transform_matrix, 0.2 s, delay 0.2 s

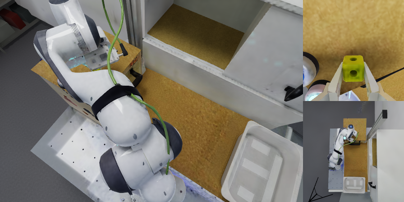R 267 486 295, 0 -1 -100, 88 -48 1, 33. Camera 4 24 926, 37 22 -90, 53 -85 1
matrix: 0.476 0.880 0.004 0.267 0.880 -0.476 -0.009 0.486 -0.006 0.008 -1.000 0.295; gripper: 0.033

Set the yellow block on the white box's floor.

matrix: 0.469 0.883 0.002 0.282 0.883 -0.469 0.002 0.414 0.002 0.001 -1.000 0.293; gripper: 0.000
